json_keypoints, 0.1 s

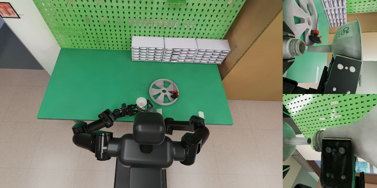R 405 46 243, 67 69 29, -73 68 6, 81. L 398 44 137, 36 -93 -10, -93 -36 -1, 35. Camera -151 36 1397, 48 1 -88, 5 -100 2
{"right": {"points": [325.5, -36.7, 207.4, 442.2, 11.0, 239.9, 368.7, 80.1, 245.5]}, "left": {"points": [354.6, 155.4, 148.8, 372.6, 34.2, 136.3, 424.1, 54.4, 137.1]}}

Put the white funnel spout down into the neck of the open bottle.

{"right": {"points": [325.5, -32.5, 206.8, 426.7, 29.0, 243.1, 382.8, 70.9, 243.6]}, "left": {"points": [354.5, 156.6, 147.7, 389.2, 42.1, 134.6, 407.8, 49.4, 134.8]}}
